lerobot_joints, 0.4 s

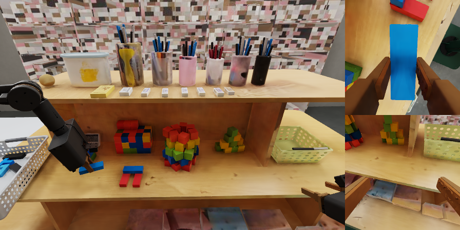R joints 138 -69 62 149 17 -108 -146, 437 -375 111, 85 24 -47, 27 -96 0, 72. L joints -50 55 31 -101 -124 63 14, 530 282 91, 11 -26 -96, -92 -38 0, 23. Base. Camera 132 -3 482, 89 3 -45, 3 -100 -1
{"right_j1.pos": 137.7, "right_j2.pos": -68.7, "right_j3.pos": 61.7, "right_j4.pos": 148.7, "right_j5.pos": 17.3, "right_j6.pos": -108.1, "right_j7.pos": -145.6, "right_grip.pos": 100, "left_j1.pos": -50.3, "left_j2.pos": 54.9, "left_j3.pos": 31.3, "left_j4.pos": -101.1, "left_j5.pos": -123.7, "left_j6.pos": 63.1, "left_j7.pos": 14.5, "left_grip.pos": 32, "forward.pos": 0.0, "left.pos": 0.0, "turn_left.pos": 0.0}

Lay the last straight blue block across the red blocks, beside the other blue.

{"right_j1.pos": 137.7, "right_j2.pos": -68.7, "right_j3.pos": 61.7, "right_j4.pos": 148.7, "right_j5.pos": 17.3, "right_j6.pos": -108.1, "right_j7.pos": -145.6, "right_grip.pos": 100, "left_j1.pos": -42.9, "left_j2.pos": 68.1, "left_j3.pos": 27.6, "left_j4.pos": -90.9, "left_j5.pos": -128.6, "left_j6.pos": 63.1, "left_j7.pos": 32.4, "left_grip.pos": 25, "forward.pos": 0.0, "left.pos": 0.0, "turn_left.pos": -0.1}
